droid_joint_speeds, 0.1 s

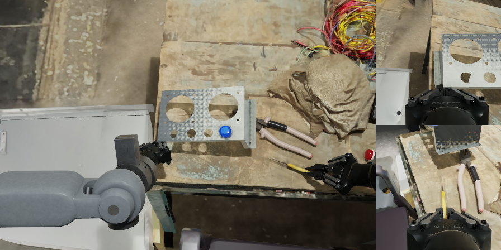R joints -31 37 -5 41 12 21 -82, 464 -457 21, 15 63 -76, 97 -23 1, 8. L joints 32 -78 49 -91 -88 -7 -75, 475 -101 23, 67 -8 -74, 13 -96 23, 2. Camera 147 -228 945, 38 8 -92, 19 -98 0

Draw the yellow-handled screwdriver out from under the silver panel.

[0.15, 0.09, -0.06, -0.27, -0.07, 0.21, -0.10, 1.00, 0.00, 0.00, 0.00, 0.00, 0.00, 0.00, 0.00, 1.00]
